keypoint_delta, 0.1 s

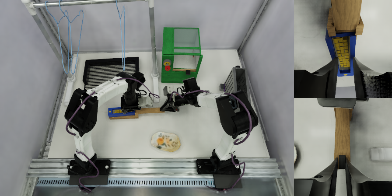R 46 909 462, -93 37 -4, -3 2 100, 12. L -150 913 459, 0 100 -5, 3 -5 -100, 28. Camera 980, -4 87 50, 100 4 0

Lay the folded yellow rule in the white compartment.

R500500500500500512500499488 L483490493500498489501500509
